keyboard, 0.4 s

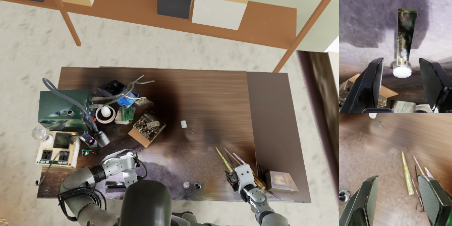R 253 1002 197, -29 61 73, 93 1 36, 43. L -146 1116 253, -4 97 25, -99 0 -17, 40. Camera 1145, 1 92 40, 100 -2 0

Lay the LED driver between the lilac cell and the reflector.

L> a1 f9 w1 x1
